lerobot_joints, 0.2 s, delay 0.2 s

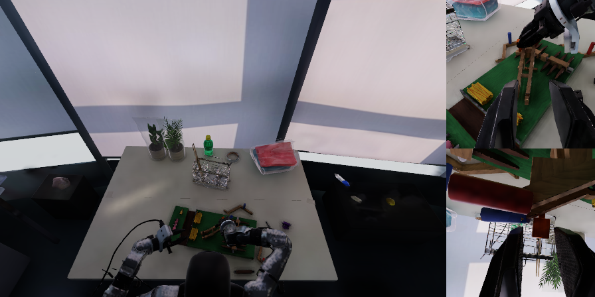R joints -93 -52 98 -20 -60 -6 52, 344 -41 116, 70 18 -69, -34 93 -10, 25. L joints 12 69 21 -31 -61 24 -45, 237 124 188, 47 -85 -26, -88 -48 0, 27. Camera -104 -17 1073, 69 -1 -73, 2 -100 3
{"right_j1.pos": -92.8, "right_j2.pos": -52.3, "right_j3.pos": 97.8, "right_j4.pos": -20.0, "right_j5.pos": -60.1, "right_j6.pos": -6.4, "right_j7.pos": 52.5, "right_grip.pos": 30, "left_j1.pos": 12.4, "left_j2.pos": 68.9, "left_j3.pos": 20.5, "left_j4.pos": -31.2, "left_j5.pos": -61.3, "left_j6.pos": 24.3, "left_j7.pos": -45.3, "left_grip.pos": 32}

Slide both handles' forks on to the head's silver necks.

{"right_j1.pos": -94.6, "right_j2.pos": -55.2, "right_j3.pos": 96.7, "right_j4.pos": -24.1, "right_j5.pos": -58.3, "right_j6.pos": -7.1, "right_j7.pos": 54.3, "right_grip.pos": 33, "left_j1.pos": 12.4, "left_j2.pos": 68.9, "left_j3.pos": 20.5, "left_j4.pos": -31.2, "left_j5.pos": -61.3, "left_j6.pos": 24.3, "left_j7.pos": -45.3, "left_grip.pos": 33}
